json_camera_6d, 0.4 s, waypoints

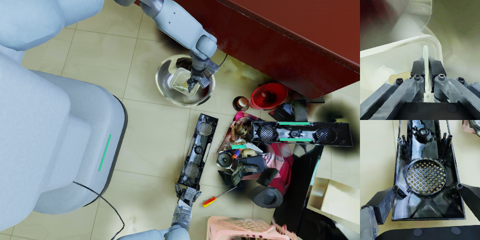R 51 300 911, 21 -52 83, 95 30 -5, 86. L 55 -160 995, -17 50 85, -60 63 -49, 6. Camera 1002, 0 -19 -98
{"right": {"position": [0.051, 0.300, 0.911], "rotation": [0.224, -0.800, -0.557, 0.952, 0.302, -0.051], "gripper": 0.086}, "left": {"position": [0.055, -0.160, 0.995], "rotation": [0.784, 0.591, -0.192, -0.598, 0.634, -0.490], "gripper": 0.006}}

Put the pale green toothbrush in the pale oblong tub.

{"right": {"position": [0.052, 0.299, 0.910], "rotation": [0.225, -0.800, -0.556, 0.952, 0.303, -0.051], "gripper": 0.070}, "left": {"position": [0.055, -0.158, 1.001], "rotation": [0.783, 0.592, -0.188, -0.598, 0.635, -0.489], "gripper": 0.020}}
